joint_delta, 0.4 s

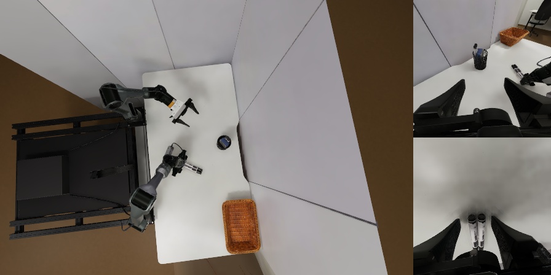R joints 52 121 -70 -16 45 -83, 246 -24 19, 14 -10 -99, 51 86 -1, 60. L joints 13 87 -32 82 -52 -47, 346 214 181, 66 -60 -44, -67 -74 0, 84. Camera 392 -58 1320, 2 14 -99, 99 -13 0

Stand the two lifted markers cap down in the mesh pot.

R498500509498489506499 L500500500500500500501
